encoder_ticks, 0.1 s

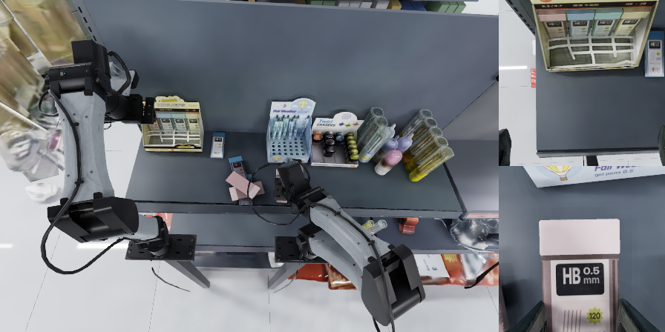R joints 28 45 16 -27 11 27, 203 -160 44, 58 9 -81, 0 -99 -11, 47. L joints 13 77 97 -84 6 11, 275 275 300, 45 -1 -89, 1 -100 2, 98. Camera -181 -26 844, 50 -1 -87, 2 -100 3
2367,2558,2233,1744,2176,2350,47,2192,2927,3156,1092,2117,2168,98

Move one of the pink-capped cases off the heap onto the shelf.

2370,2547,2225,1785,2169,2344,37,2192,2927,3156,1092,2117,2168,98
